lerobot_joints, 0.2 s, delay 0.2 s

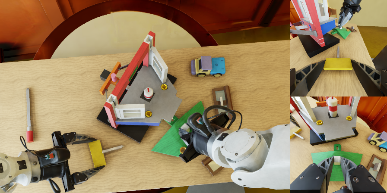R joints -42 -41 -27 -99 70 0 -30, 295 -115 120, 46 36 -81, 62 -79 0, 16. L joints 63 -48 1 -51 -35 -39 -30, 267 125 85, 14 -85 -51, -99 -17 1, 68. Camera 110 14 1064, 29 -4 -96, -12 -99 0
{"right_j1.pos": -41.9, "right_j2.pos": -40.5, "right_j3.pos": -26.7, "right_j4.pos": -98.9, "right_j5.pos": 69.9, "right_j6.pos": 0.3, "right_j7.pos": -29.7, "right_grip.pos": 20, "left_j1.pos": 63.2, "left_j2.pos": -48.4, "left_j3.pos": 0.7, "left_j4.pos": -51.2, "left_j5.pos": -35.2, "left_j6.pos": -39.5, "left_j7.pos": -29.6, "left_grip.pos": 85}

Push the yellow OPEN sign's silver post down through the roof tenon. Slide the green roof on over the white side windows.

{"right_j1.pos": -39.5, "right_j2.pos": -37.2, "right_j3.pos": -26.5, "right_j4.pos": -104.6, "right_j5.pos": 70.2, "right_j6.pos": 2.7, "right_j7.pos": -31.1, "right_grip.pos": 0, "left_j1.pos": 63.7, "left_j2.pos": -42.9, "left_j3.pos": -2.7, "left_j4.pos": -60.8, "left_j5.pos": -33.0, "left_j6.pos": -35.0, "left_j7.pos": -29.1, "left_grip.pos": 34}
